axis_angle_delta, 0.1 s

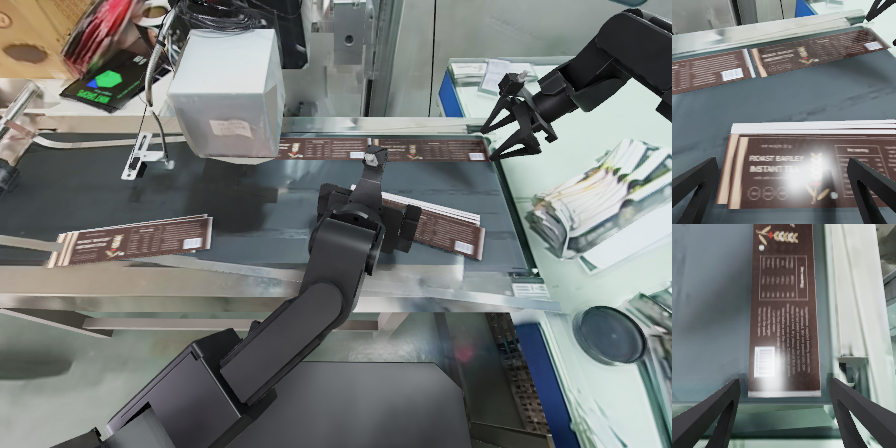R 652 -274 21, 0 56 -83, 100 1 0, 69. L 491 -34 41, 75 -30 -58, -33 -94 5, 98. Base. Camera 219 26 445, 50 0 -86, 1 -100 0

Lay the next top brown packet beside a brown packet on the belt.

right position: -0.1 0.2 1.2; rotation: 0.80 0.27 -0.54 2.5; gripper: 7.0
left position: 0.1 0.1 0.1; rotation: -0.35 -0.86 0.37 0.3; gripper: 10.0
